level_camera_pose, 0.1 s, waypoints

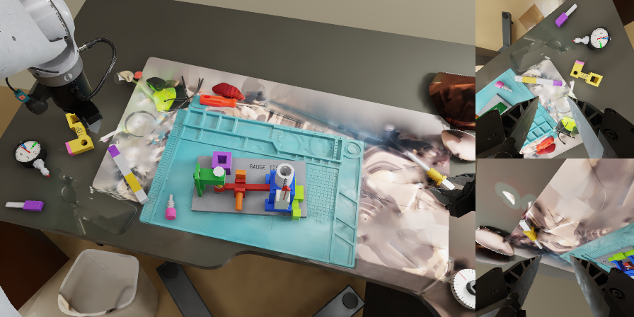R 418 696 317, -31 78 54, -87 0 -49, 46. L -291 621 423, 0 100 -1, -68 1 74, 46. Camera 790, 0 88 48, 100 0 0
R605674329469578554413500451046 L427655356500600499432501574046

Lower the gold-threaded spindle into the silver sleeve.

R613680331466578553416500446047
